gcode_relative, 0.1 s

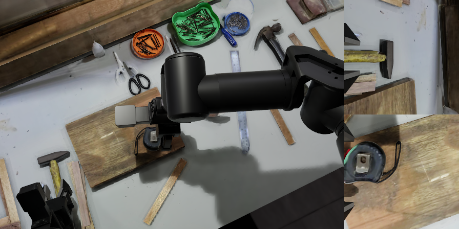R 409 -58 63, 5 16 -99, 93 -37 -1, 84. L 397 258 55, 70 -10 -71, -14 -99 0, 38. Camera 204 15 968, 25 -13 -96, -45 -89 0

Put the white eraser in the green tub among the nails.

T1 G91 G1 X4.0 Y-12.5 Z-0.6 A0.1 B0.4 C-0.6 S42.9
T2 G91 G1 X0.0 Y0.0 Z0.0 A0.0 B0.0 C0.0 S37.6
